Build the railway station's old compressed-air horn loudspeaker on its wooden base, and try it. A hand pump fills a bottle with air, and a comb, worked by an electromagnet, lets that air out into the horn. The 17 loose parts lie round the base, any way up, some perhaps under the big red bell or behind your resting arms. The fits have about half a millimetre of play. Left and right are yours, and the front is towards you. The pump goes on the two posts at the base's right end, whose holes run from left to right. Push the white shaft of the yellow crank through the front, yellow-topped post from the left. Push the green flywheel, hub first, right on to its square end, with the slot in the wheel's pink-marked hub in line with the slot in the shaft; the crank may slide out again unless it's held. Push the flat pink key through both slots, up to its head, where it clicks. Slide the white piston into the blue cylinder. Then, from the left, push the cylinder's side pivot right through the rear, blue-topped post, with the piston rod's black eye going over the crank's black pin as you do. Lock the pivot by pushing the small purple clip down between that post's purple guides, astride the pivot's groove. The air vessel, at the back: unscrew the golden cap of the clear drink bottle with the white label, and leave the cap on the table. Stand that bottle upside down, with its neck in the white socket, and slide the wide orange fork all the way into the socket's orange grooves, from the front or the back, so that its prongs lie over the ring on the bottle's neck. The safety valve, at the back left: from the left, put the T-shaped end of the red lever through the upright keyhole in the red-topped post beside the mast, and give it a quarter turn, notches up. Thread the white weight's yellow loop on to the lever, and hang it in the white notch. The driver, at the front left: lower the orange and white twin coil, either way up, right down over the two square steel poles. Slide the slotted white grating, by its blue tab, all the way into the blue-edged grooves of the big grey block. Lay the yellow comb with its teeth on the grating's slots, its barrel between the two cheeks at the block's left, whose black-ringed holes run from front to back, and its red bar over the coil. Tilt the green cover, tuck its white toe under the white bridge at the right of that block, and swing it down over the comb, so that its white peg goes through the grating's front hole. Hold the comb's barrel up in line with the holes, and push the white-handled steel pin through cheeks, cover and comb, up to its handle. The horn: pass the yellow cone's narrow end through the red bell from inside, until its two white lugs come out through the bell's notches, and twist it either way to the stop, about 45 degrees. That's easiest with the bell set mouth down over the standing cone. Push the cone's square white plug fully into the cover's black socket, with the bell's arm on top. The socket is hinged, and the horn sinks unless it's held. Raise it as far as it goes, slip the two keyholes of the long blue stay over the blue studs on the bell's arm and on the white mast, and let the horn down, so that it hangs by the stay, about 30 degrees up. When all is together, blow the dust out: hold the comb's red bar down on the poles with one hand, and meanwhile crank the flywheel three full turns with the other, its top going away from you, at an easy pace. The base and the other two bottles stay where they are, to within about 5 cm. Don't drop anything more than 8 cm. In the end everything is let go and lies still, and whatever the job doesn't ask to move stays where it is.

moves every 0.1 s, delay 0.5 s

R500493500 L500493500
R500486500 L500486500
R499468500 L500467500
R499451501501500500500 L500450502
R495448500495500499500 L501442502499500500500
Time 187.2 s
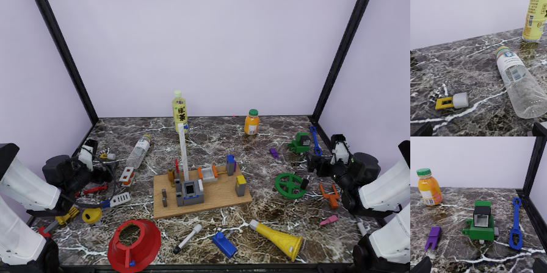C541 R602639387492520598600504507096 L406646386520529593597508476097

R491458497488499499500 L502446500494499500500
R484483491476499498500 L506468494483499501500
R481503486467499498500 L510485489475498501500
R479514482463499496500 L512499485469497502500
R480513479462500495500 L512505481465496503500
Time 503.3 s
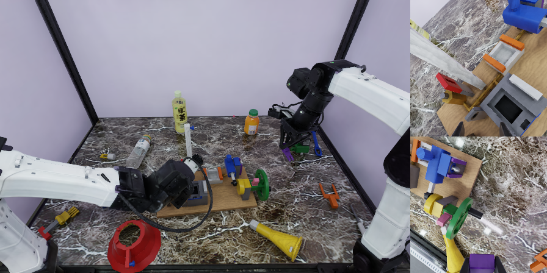C541 R560617370471596499584525548022 L484638354526561575574538444034

R482493518516488516490 L542494506516504500500
R479492519518486519490 L539497503515504501500
R476490520520483522490 L531497502513503501500
R474489521522482524490 L520491503511501500500
R472488521523481525490 L512487503508499498500
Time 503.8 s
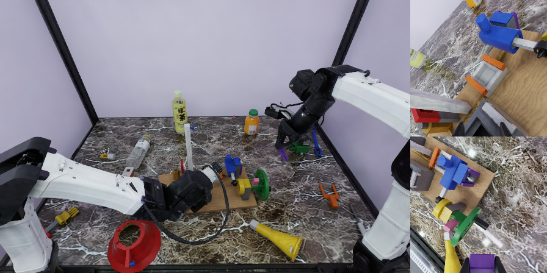C541 R557618371460592503576531558022 L497641356530552580568547444034

R471486521524480525490 L505487502506498498500
R471484520525480526490 L503489501504498498500
R472483520525480526490 L502491500504498498500
R472484519525480527490 L502492500503498498500
R472484518525480527490 L501493500503498498500
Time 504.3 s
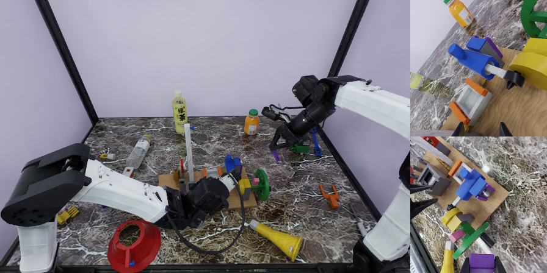C541 R551619372443582505560537571022 L509644357535544583562556445034

R473486517524479527490 L501496500
R474492517523480526490 L500498500
R475498517522480526490
R476506515522481526490
R476508514522481527490
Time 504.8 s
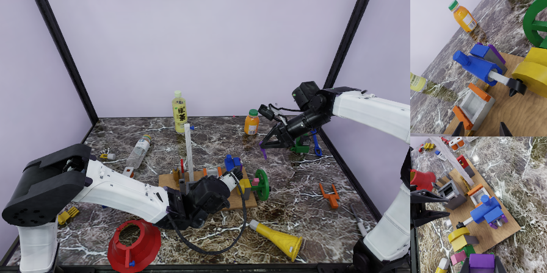C541 R543618374424564505535535587022 L510642357534540585563557447034

R478509513522482525490
R480508512521484523490
R484504509519486520490
R488504506515490516490
R491503505512492513490
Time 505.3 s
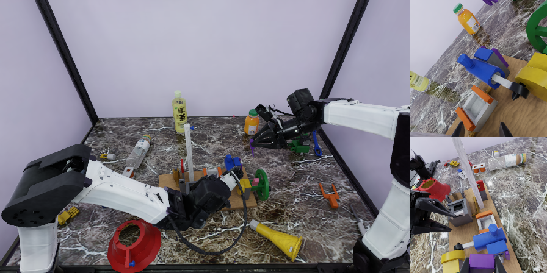C541 R535619377410543498509524597022 L510640357534538586565557449034

R492505503510493510490
R493507503509494508490
R493507503507495507490
R494509502506495506490
R495509502505496506490
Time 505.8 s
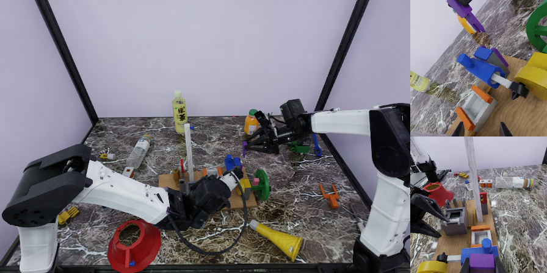C541 R531624380404527492494511599022 L510641357534538586564557449034

R495508502504496505490
R496506502504496505490
R496503502504496505490
R496502502504497505490
R496501502504497505490
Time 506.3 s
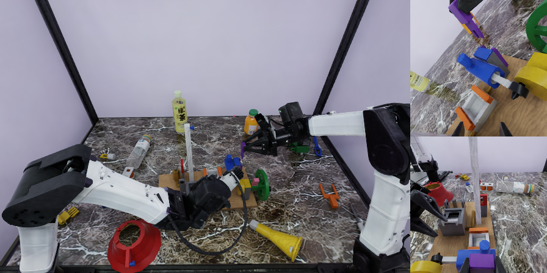C541 R530626380403523490491506599022 L510641357534538586564557449034

R496501502504497505490
R496502501503497504490
R497502501502498503490
hold
R499498500
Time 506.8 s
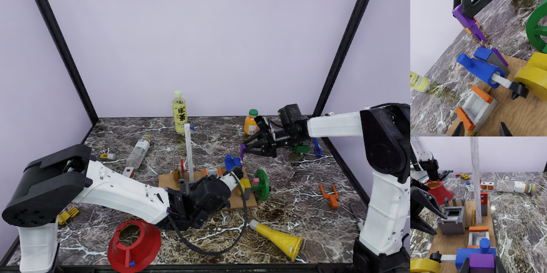C541 R530627380403523490491505599022 L510641357534538586564557449034

hold
hold
hold
hold
hold
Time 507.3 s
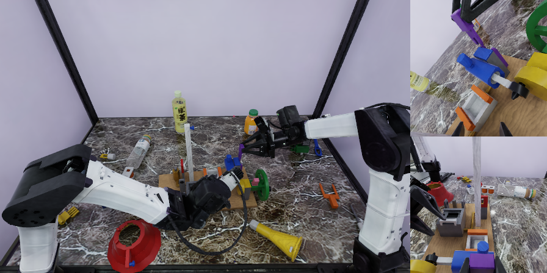C541 R529628380403519488488502599022 L510641357534538586564557449034

hold
R501500500500501498490
R500500500500501496490
R500502500502502493490
R500503500503503490490
R500502503506503489490
R501500504507504490490
R501496506508503492490
R502497506507503494490
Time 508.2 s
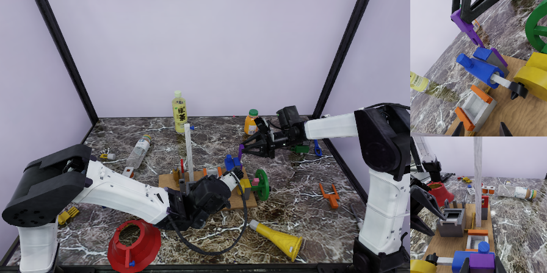C541 R529628380403519487488503599022 L510641357534539586564557449034

R502497506505502495490
R502497506505502496490
R502497506504503496490
R502497506504503496490
R502497507504503496490
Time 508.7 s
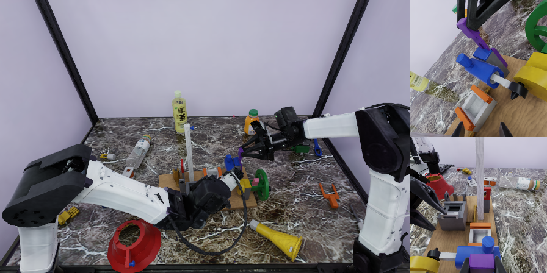C541 R529631379404526488489503599022 L510641357534539586564557449034

R502497506504502497490
R501497505503501498490
R501496503
R500495502
R500496500
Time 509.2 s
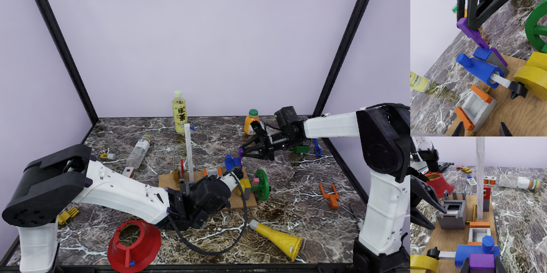C541 R529631379405528489489502599022 L510641357534539586564557449034

R500496499
R500497499
R500497499
R499497499
R499498499
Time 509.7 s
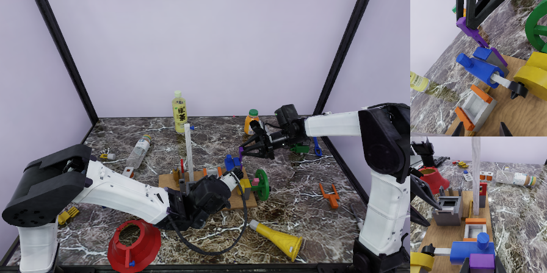C541 R529631380406532491491500600022 L510641357534539586564557449034

R499498499
R500498499
R500498499
R499498499
R499498499
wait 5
R502501503500501500490
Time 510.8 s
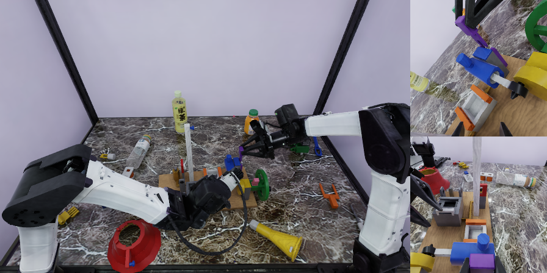C541 R529630380405531491490499600022 L510641357534539586564557449034

R503501504
R503503504499502500490
R502505504
R502507504
R502509503498501499490
R503511503497501499490
R503513502496501498490
R503513502496501498490
R503513502496501498490
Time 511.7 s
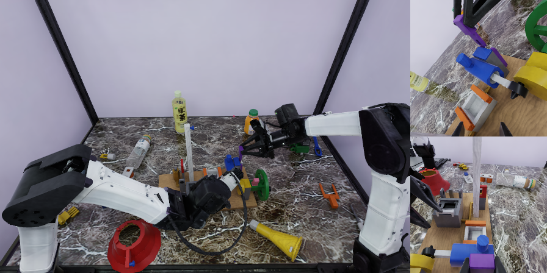C541 R529630380405530491490498599022 L510641357534539586564557449034

R503513502496501498490
R503513502496501498490
R503513502496501498490
R502512502497501499490
R502509501
R501504500
R500502500
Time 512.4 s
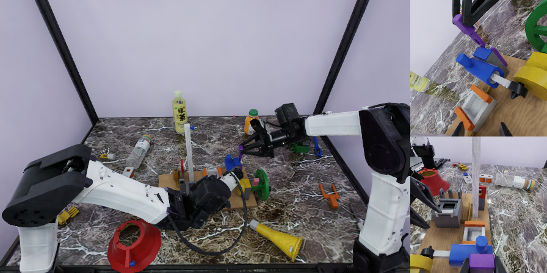C541 R529629380405530491490498600022 L510641357534539586564557449034

R501502500
R501502500
R501502500
R500502500
hold
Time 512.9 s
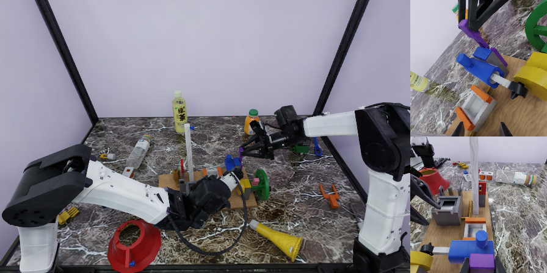C541 R529632381405531491491502600022 L510641357534539586564557449034

hold
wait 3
R499502499
R498505498502500499490
R497505498
R497506498
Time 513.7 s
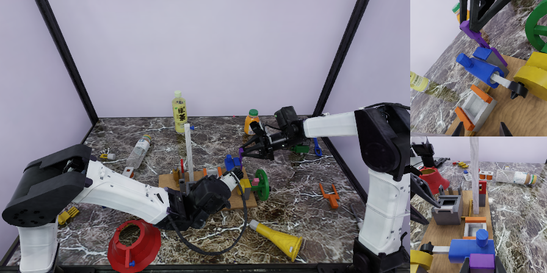C541 R529633381405531491491502600022 L510641357534539586564557449034

R497507498503500499490
R497507498503500499490
R497507499
R496505499
R496504499
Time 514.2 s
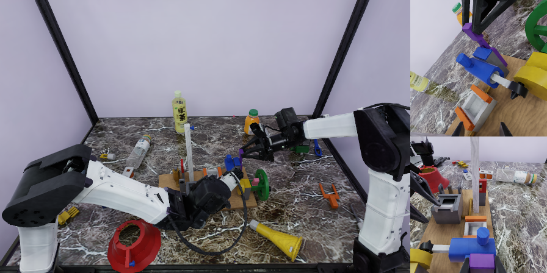C541 R529634380405530491491501600022 L510641357534539586564557449034

R496504499
R497504499
R497504499
R497503499
R496503499
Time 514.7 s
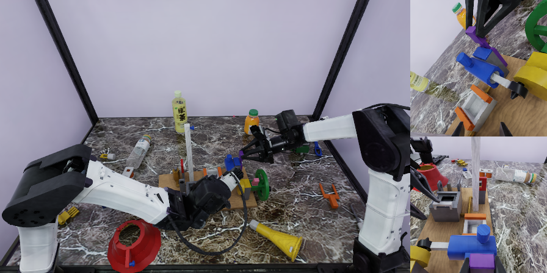C541 R530635380405530492491499600022 L510641357534539586564557449034

R497503500
R498503500
R499503500
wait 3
R501503501
R503505502500500501490
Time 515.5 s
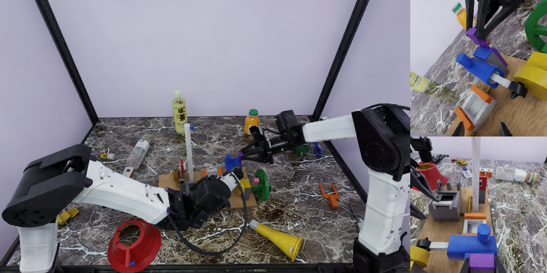C541 R529636380405531492491499600022 L510641357534539586564557449034

R503507502
R502508502
R501506501
R501505501
R501503501
R501503501
R501503501
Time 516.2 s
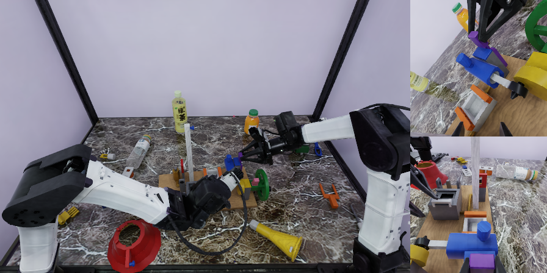C541 R529638380405532492492500600022 L510641357534539586564557449034

R501503501
R501503501
R501503501
R501502501
R501502501
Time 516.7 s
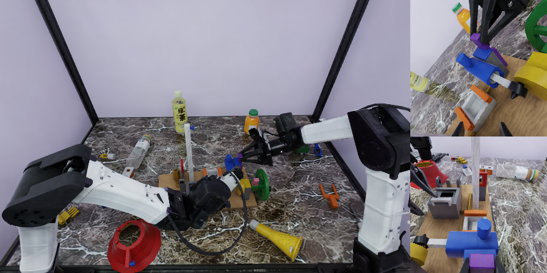C541 R529639380405531492491500600022 L510641357534539586564557449034

R501503501
R501502501
R501502501
R501502501
R500502501
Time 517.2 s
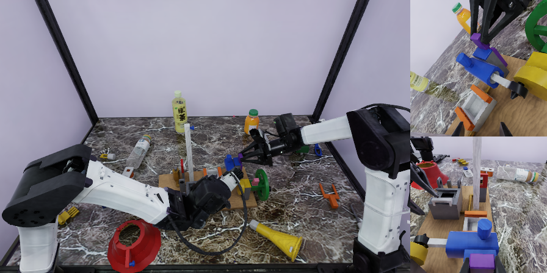C541 R529639380405529491490498600022 L510641357534539586564557449034

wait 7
R500503501
R500504501
R500504501
R500504501
R500504501
R500504501
R500504501
R500503501
R500504501
R500503501
R500504501
R500504501
R500504501
R500504501
R500504501
R499502500499500500490
R498501498
R498501498499499500515
R498501499500499500515
R499501499500500500513
R498494495499498502500
R498494495498498502500
R499494494498498502500
R499494494498498502500
R499494494498498502500
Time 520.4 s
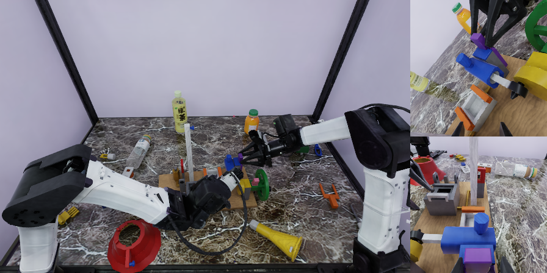C541 R529641381405531493492498600035 L510641357534539586564557449034

R503494496498499502500
R507493497
R512491498
R515490498
R517489499
R514485502
R511482503502499504500
R510481503502499504500
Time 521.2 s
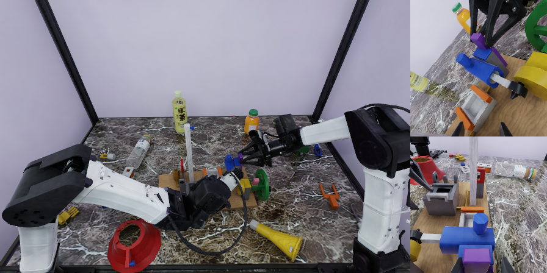C541 R530641381405531493491497600035 L510641357534539586564557449034

R510481504502499504500
R510480504502499505500
R507481504503499505500
R505483503502499505500
R502483503502499506500
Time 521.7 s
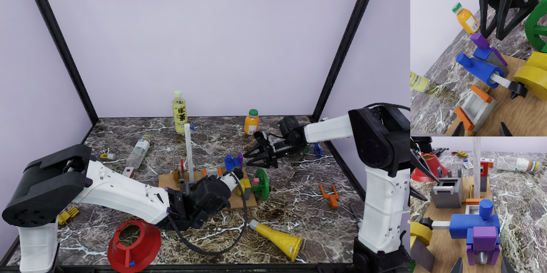C541 R535642380406534492492501600035 L510641357534539586564557449034

R501483504502499506500
R501483505503499506500
R501483505502499506500
R501484504502500506500
R500488501501499505500
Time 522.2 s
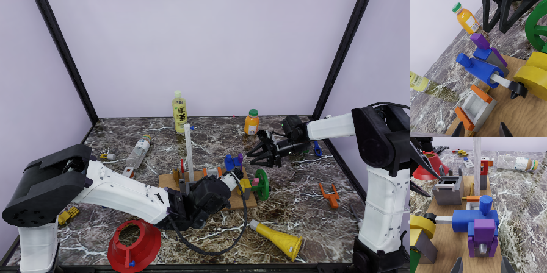C541 R537641380407535492491501600035 L510641357534539586564557449034

R499493498500499503500
R499496498
R499497499
R499498500
hold
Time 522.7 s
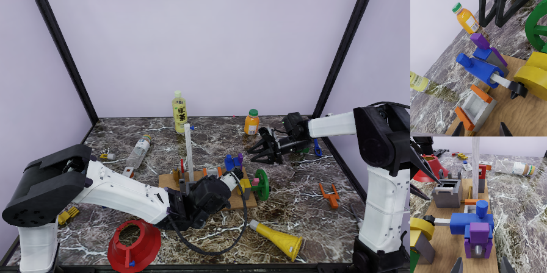C541 R538638381406532492491499600035 L510641357534539586564557449034

hold
R502495499500503499500 L493497500498500501506
R505492497498505497500 L486494499496501502506
R510486492496510495500 L472488498492501503500
R515482491495514493500 L462480496489501503500
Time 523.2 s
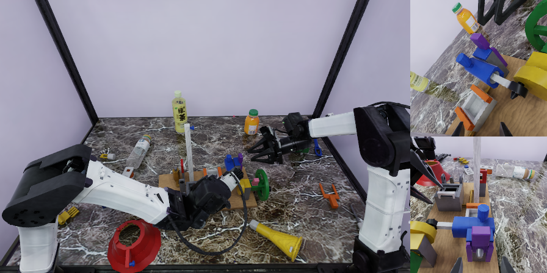C541 R538637381405530491490499600035 L510641357534539586564557449034

R517484492494515491500 L460474498488501501500
R519485496494517490500 L456478499486500501500
R520490497492518489500 L452490497485501504500
R521494494490520488500 L449500495483501507500
R522493494490520487500 L447503494482502508500
R522492494490521487500 L447504493482502507500
